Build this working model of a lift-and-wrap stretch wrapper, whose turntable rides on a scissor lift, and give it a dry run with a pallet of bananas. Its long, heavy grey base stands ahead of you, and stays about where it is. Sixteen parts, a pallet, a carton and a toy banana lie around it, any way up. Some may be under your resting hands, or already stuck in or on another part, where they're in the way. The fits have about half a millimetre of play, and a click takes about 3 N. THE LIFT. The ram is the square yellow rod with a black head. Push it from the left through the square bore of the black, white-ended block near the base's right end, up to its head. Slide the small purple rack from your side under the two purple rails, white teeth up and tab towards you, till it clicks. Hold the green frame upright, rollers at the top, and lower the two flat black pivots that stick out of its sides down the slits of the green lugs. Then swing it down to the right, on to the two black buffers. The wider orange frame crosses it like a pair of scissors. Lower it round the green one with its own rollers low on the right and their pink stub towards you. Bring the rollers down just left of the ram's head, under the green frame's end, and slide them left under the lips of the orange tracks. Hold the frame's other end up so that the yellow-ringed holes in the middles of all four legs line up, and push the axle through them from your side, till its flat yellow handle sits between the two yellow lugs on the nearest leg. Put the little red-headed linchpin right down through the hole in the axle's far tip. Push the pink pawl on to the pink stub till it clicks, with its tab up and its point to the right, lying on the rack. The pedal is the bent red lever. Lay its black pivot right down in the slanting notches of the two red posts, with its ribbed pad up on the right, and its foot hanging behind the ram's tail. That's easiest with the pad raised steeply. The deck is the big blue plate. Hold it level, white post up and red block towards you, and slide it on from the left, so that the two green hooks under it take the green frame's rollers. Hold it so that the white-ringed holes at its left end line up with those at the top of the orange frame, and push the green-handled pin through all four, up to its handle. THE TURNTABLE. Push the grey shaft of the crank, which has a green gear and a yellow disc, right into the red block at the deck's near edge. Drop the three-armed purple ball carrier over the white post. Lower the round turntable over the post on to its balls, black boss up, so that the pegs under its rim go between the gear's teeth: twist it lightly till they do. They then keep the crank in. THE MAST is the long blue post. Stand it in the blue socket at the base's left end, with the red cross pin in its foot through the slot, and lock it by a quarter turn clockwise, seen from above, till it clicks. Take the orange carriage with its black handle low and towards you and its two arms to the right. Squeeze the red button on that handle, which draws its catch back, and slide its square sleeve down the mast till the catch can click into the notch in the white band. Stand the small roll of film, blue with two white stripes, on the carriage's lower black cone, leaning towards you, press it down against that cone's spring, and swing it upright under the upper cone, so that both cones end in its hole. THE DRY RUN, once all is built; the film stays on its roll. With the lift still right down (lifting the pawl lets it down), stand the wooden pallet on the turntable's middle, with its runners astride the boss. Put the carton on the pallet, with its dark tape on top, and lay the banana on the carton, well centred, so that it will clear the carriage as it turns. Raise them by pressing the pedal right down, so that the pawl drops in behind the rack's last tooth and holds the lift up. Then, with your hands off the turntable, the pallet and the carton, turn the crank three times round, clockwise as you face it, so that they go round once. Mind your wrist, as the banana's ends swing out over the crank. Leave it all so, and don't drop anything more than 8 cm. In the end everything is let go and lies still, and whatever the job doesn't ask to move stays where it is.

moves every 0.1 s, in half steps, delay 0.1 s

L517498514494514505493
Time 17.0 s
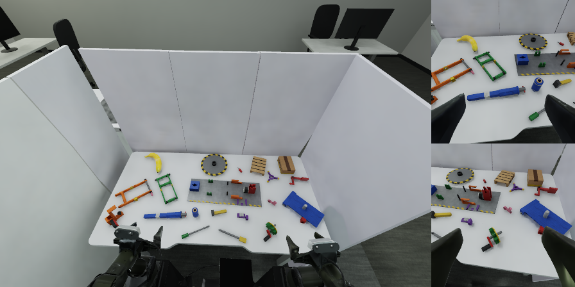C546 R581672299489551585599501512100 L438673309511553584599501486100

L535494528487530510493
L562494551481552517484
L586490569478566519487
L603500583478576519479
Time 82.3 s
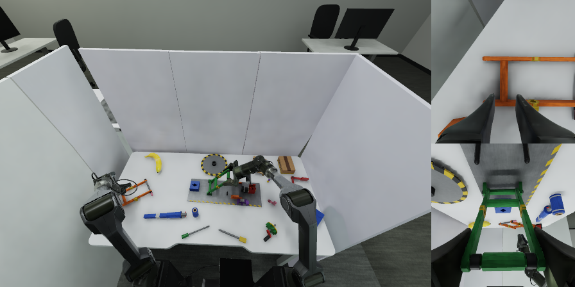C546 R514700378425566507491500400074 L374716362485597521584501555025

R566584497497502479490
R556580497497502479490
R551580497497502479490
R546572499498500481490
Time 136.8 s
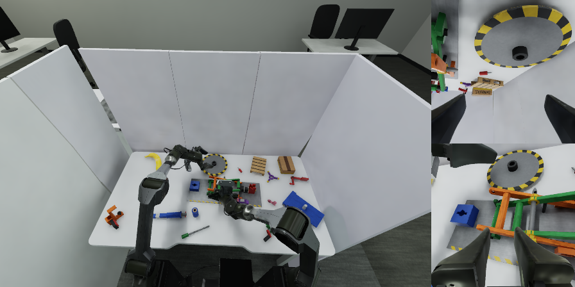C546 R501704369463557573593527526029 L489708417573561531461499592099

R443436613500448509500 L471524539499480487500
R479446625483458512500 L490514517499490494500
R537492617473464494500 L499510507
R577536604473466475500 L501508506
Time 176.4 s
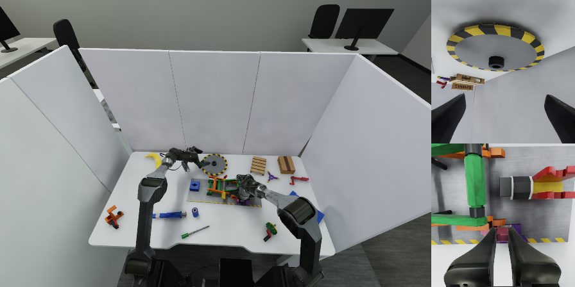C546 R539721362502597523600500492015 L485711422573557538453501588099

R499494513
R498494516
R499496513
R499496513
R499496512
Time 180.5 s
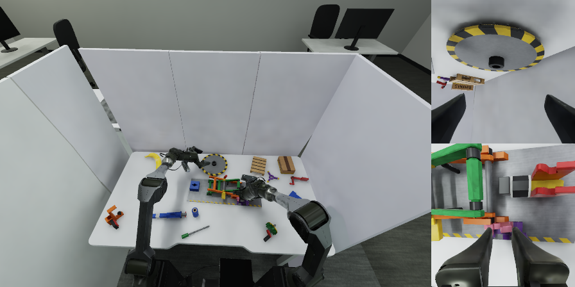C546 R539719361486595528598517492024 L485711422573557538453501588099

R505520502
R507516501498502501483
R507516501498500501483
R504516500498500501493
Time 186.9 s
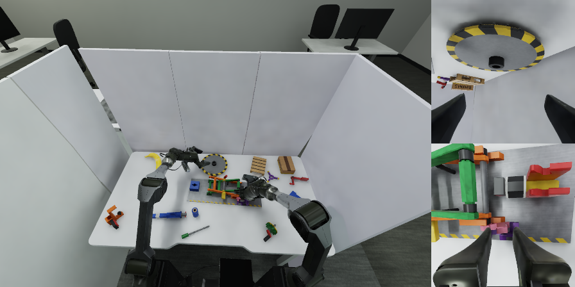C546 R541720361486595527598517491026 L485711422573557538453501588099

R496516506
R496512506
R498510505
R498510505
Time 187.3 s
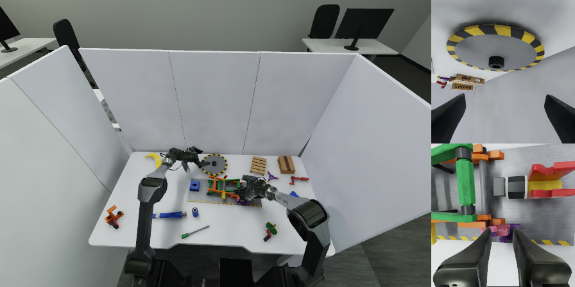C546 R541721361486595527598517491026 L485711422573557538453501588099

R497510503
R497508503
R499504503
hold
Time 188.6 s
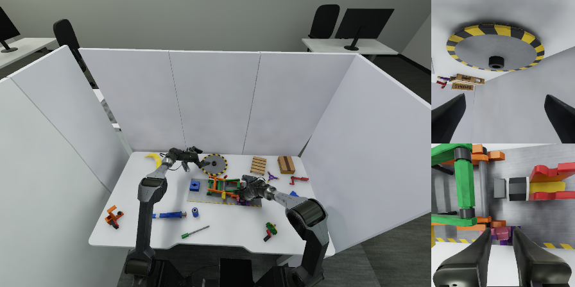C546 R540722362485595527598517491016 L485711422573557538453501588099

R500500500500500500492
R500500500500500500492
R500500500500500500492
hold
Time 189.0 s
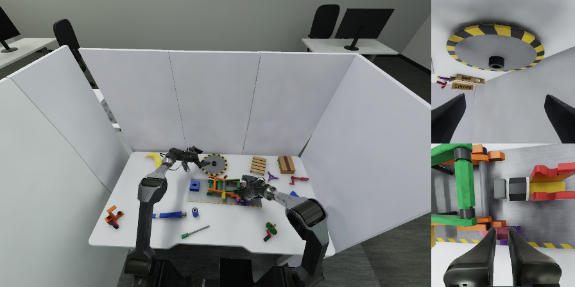C546 R540722362485595527598517491015 L485711422573557538453501588099

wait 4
R498500496
R497500493
R496500491
R497500488
R498500490
R498500490
R498500490
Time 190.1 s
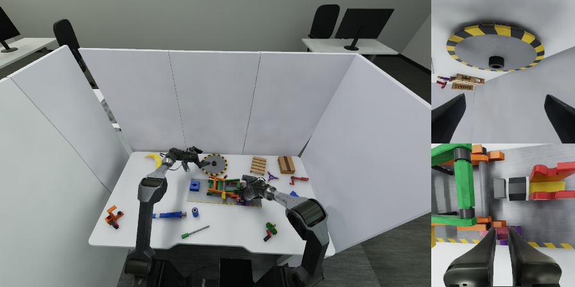C546 R540722362485595527598518491015 L485711422573557538453501588099

R498500490
R498500490
R498500490
R499500492
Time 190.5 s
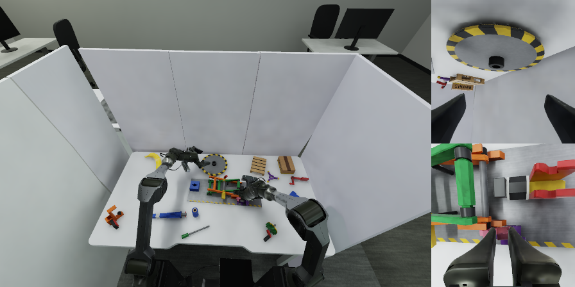C546 R540722361485595528598518491015 L485711422573557538453501588099

R501500493
R500500496
hold
hold
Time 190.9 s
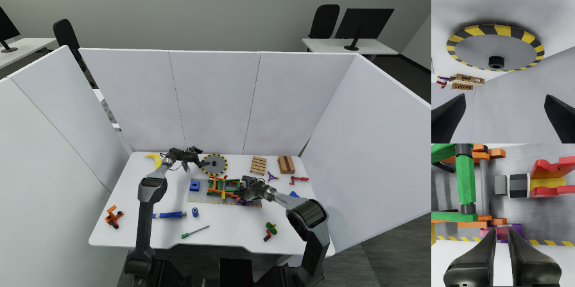C546 R540722361485595528598518491015 L485711422573557538453501588099

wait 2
R503502501500504500490
R503502503500510500490
R501500502500510500490
R501500502500506500490
hold
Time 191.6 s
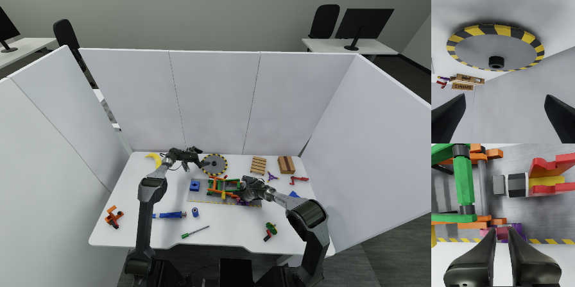C546 R540722361486595528597518487015 L485711422573557538453501588099

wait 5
R502500505
R504500509
R506500508
R503500507
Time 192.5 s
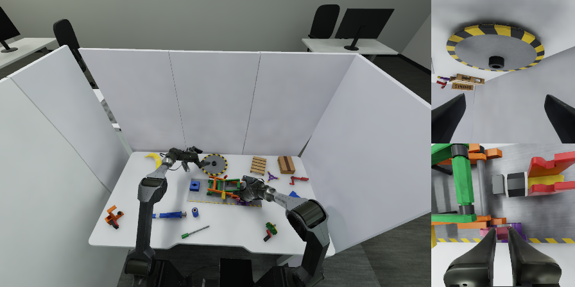C546 R540722361486595528598518487015 L485711422573557538453501588099

R501500508
R501500508
R501500508
R501500508
R502500505
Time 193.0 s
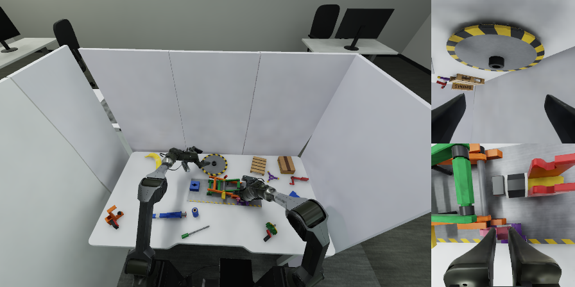C546 R540722361487595528598518487015 L485711422573557538453501588099

hold
hold
hold
R500500500500502500514
R500500500500502500510
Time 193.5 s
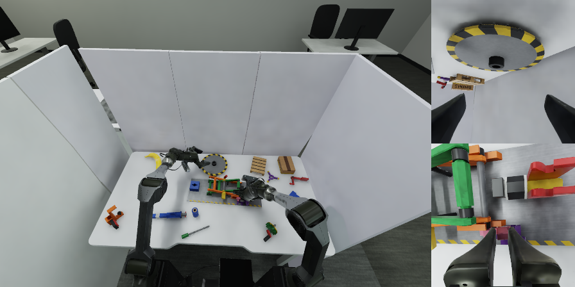C546 R540722362486595528598518488017 L485711422573557538453501588099

R500500500500502500507
hold
hold
hold
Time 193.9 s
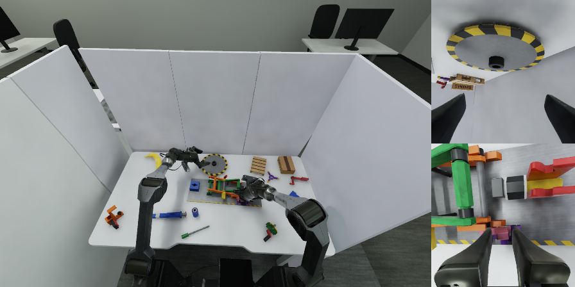C546 R540722362487595528598518487025 L485711422573557538453501588099

R501476493
R502452486
R504436480
R505430482
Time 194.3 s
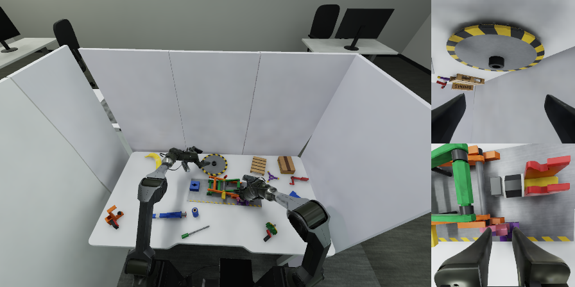C546 R541718360487595527598517486025 L485711422573557538453501588099

R503450488
R499472492
R496486495
R497490497
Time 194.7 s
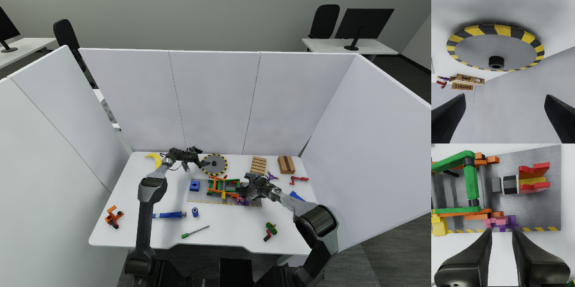C546 R542713359487595527598517486025 L485711422573557538453501588099

R495490498
R495488498
R495490498
R497494499
hold
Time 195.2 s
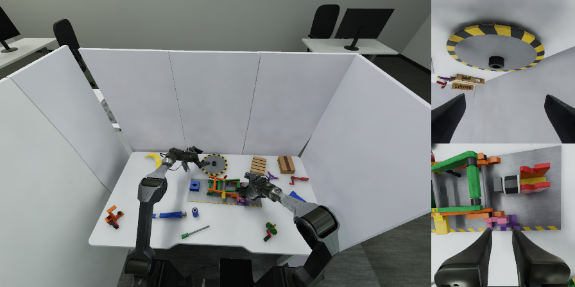C546 R542712359487595528598517486025 L485711422573557538453501588099

hold
hold
R513488525503512503500
R525476550507524506500
R546458583510542509500
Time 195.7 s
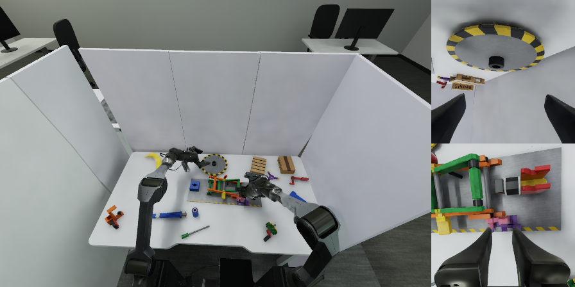C546 R542710360487595529597519485025 L485711422573557538453501588099

R564448603514554511500
R579446609516560511500
R589448607516562511500
R600448600516562511500
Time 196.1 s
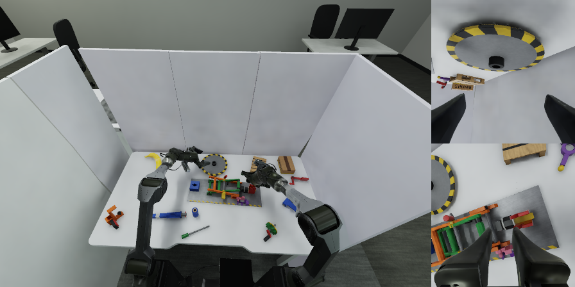C546 R550700376490590542587529459025 L485711422573557538453501588099

R606448595514562511500
R620462582511566510500
R631476573509568511500
R642510553501570508500
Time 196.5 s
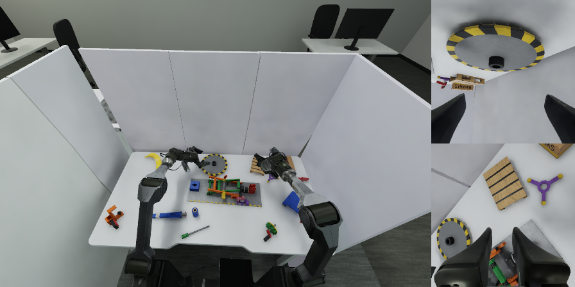C546 R566690391500585552565540435025 L485711422573557538453501588099

R649536539494570507500
R645562516487568506500
R643578502485566505500
R641586487485566505500
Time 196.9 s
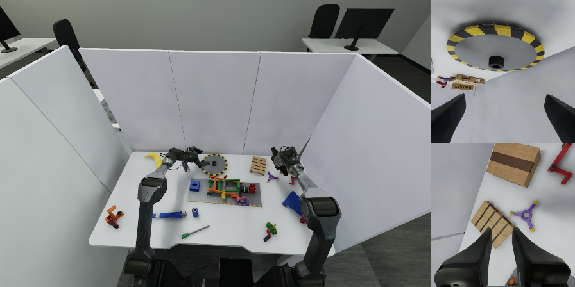C546 R588694397515586548532542415025 L485711422573557538453501588099

R640588481484564503500
R636584472486564502500
R632582467486562502500
R608568467489552500500
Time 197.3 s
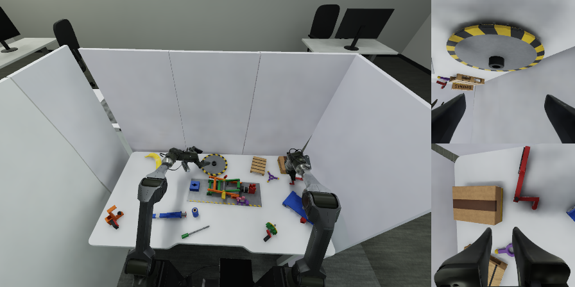C546 R609706395527590534498535407025 L485711422573557538453501588099

R585554471491540500500
R553534481493522499500
R528520490495510498500
R513514494495502498500
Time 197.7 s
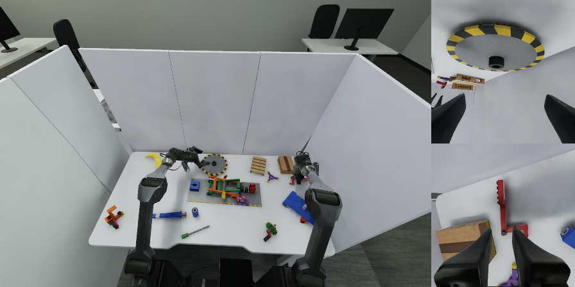C546 R620713391532591525478533408025 L485711422573557538453501588099

R509512496
R508512494
R510514493
R506512495
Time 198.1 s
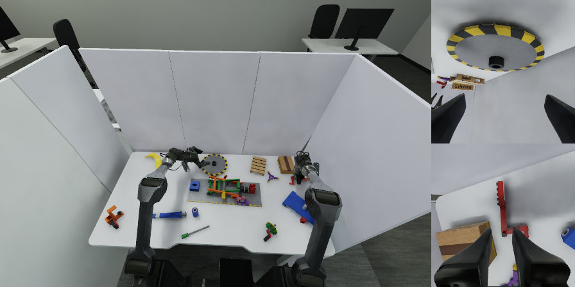C546 R621713391532591524477533408025 L485711422573557538453501588099

R505508496
R504504498
hold
hold
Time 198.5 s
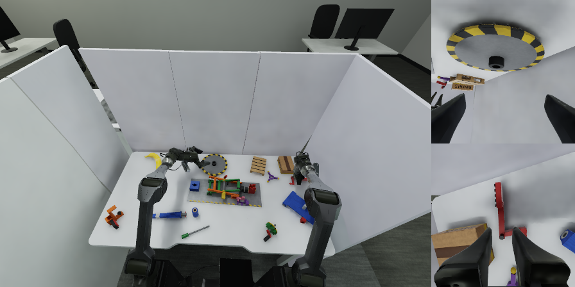C546 R621714391533592523478531408025 L485711422573557538453501588099

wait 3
R510520507
R518538512499498498500
R518540512
R517538514502496499500
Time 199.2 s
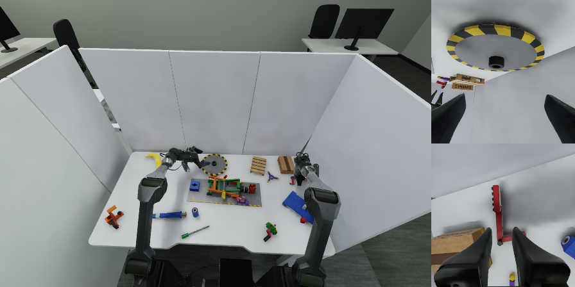C546 R623718391533592521478529407025 L485711422573557538453501588099

R513530518
R511524519504496500500
R509522516
R507518515
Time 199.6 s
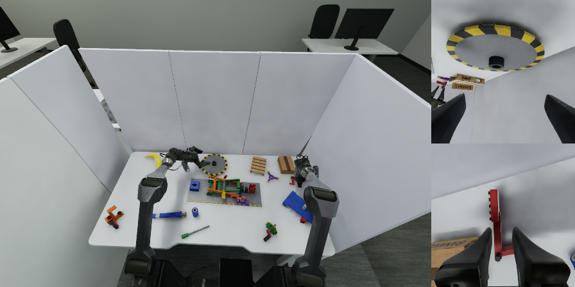C546 R625724392533592520479528407025 L485711422573557538453501588099

R506516513
R506514513
R505518511
R505516511
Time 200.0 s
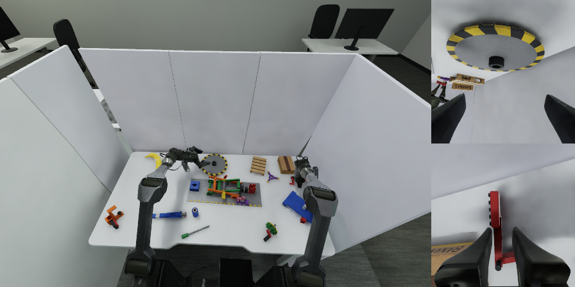C546 R627727393533592521479528406025 L485711422573557538453501588099

R503508512
R500502511
R500498509504498500476
R500498509504498500476
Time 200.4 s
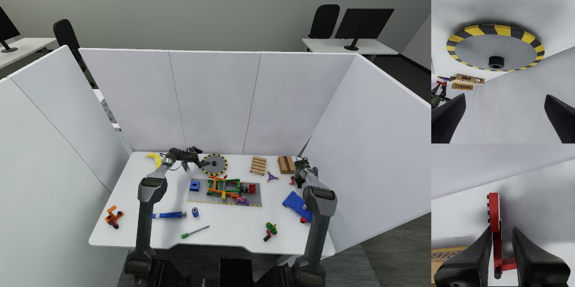C546 R627729393533592520479528406018 L485711422573557538453501588099

R499498507504498500489
R499498507504498500491
R498498505502498499491
R498500501500500500491
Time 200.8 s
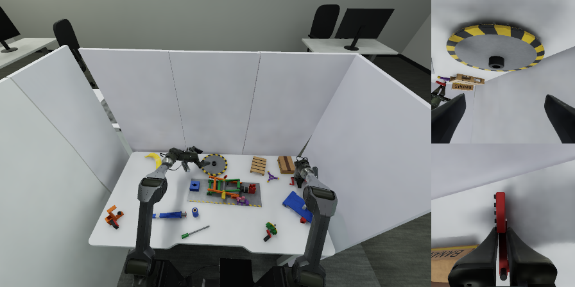C546 R627728394533592522480530407010 L485711422573557538453501588099

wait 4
R497474499
R495448498
R490434467496498502491
R481424438493500503491
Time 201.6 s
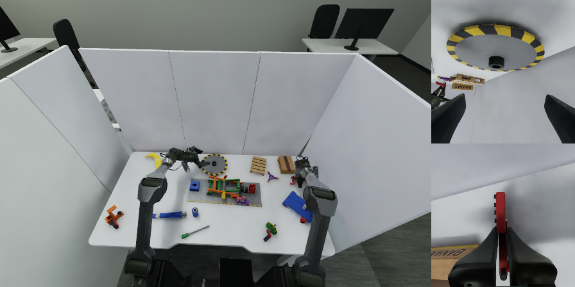C546 R628726394534592522481529406010 L485711422573557538453501588099

R464436400487494506491
R450452373482492508491
R415466389482466513491
R385470415485444515491
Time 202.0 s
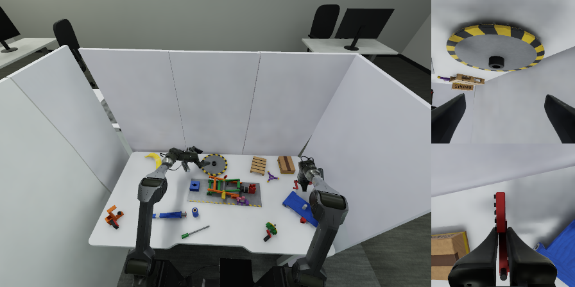C546 R623715379531594517485522404010 L485711422573557538453501588099

R366472459492424517491
R360472486497418519491
R361472503506414517491
R362470505509414516491
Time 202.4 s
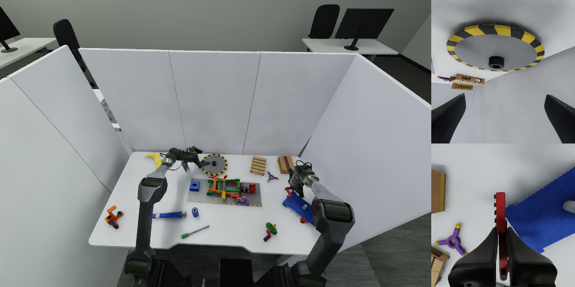C546 R604711370515597519522516404010 L485711422573557538453501588099

R365466501513412514491 L506488495510502513492
R366464499516412512491 L512474488523502527492
R368460493521414513491 L513446481543504547482
R367458492523414512491 L513422479557506560486
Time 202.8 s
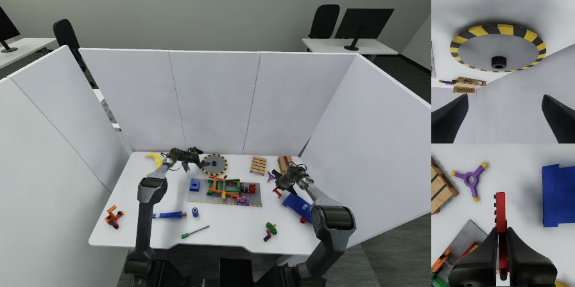C546 R584707370497596527563523426010 L487709420569560540454493589089

R371456485526416510491 L505402476568508564479
R372454483530416508491 L499392472572508562486
R376450477535418509491 L496384462575510561483
R377448476536420508491 L495380454578510557489
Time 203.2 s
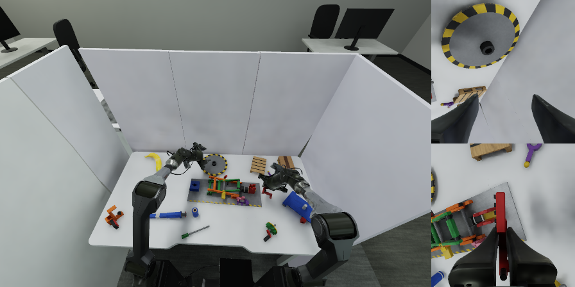C546 R564701367477592532589533467010 L489693415552563558469451581064

R382444472541420508491 L497390425578510553494
R384442466543422507491 L496404399577508549500
R389438462546424506491 L490452375565506543500
R392436459549426507491 L483492363552504534500
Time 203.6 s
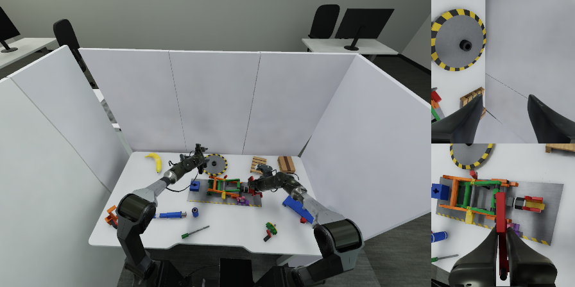C546 R546694362458584535591538517010 L489677401540549577493417556056

R399436455553430505491 L489506378553518540500
R404436451555432506491 L500502393555532550500
R404436453559434504491 L514492404559544554500
R404438457562434505491 L526486405561552558500
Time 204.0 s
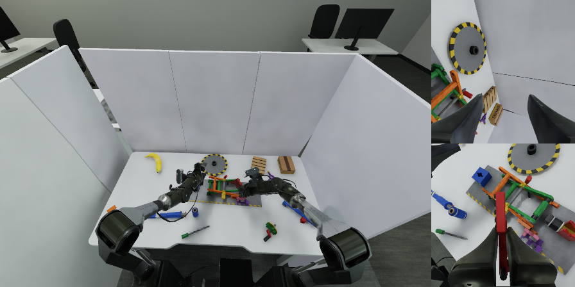C546 R530686354442573536573528562010 L488679379540538584519407533056

R402466502549446502491 L536488399561556554500
R401496542538456501491 L540490392560558550500
R424518565518478501491 L535490406549548535500
R449532567506492499491 L527488424540538526500
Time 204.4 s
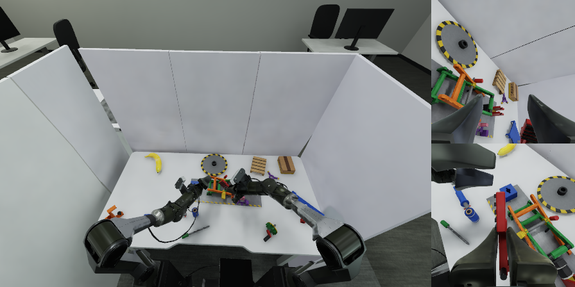C546 R515683355431565533549509587010 L492680362555528578550414496056

R473518543 L518486457525524513500
R484504523 L511486480518512505500
R491494509 L508486494511506500500
R492490506 L505488498508504499500
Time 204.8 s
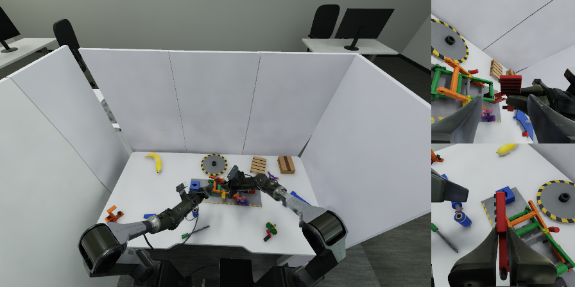C546 R512687361431566532547507588010 L495679355563524574556420479056

R492492506 L504490498506504499500
R492492506 L504490498
R493494503 L502492499
R496496502 L500494500
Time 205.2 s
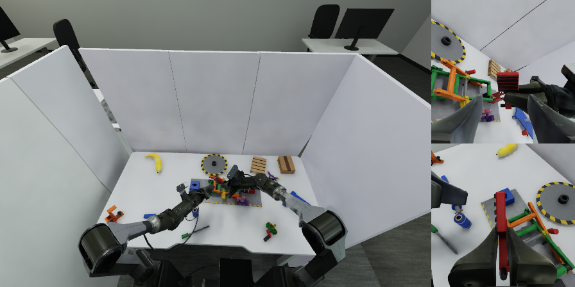C546 R511686361431565532547507588010 L496679355564523573556420477056

L500496500
hold
hold
hold
